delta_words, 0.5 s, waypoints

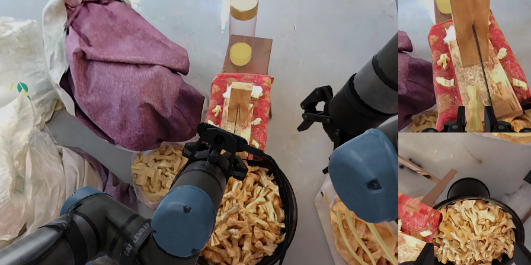R 176 522 212, -24 97 -9, 35 0 -94, 87. L 3 601 252, 19 74 65, 91 12 -40, 25. Camera 1058, -7 90 44, 100 8 0

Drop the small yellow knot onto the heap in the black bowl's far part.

R right 0 open 1 L left 5 up 17 near 17 tipaway 0 close 1
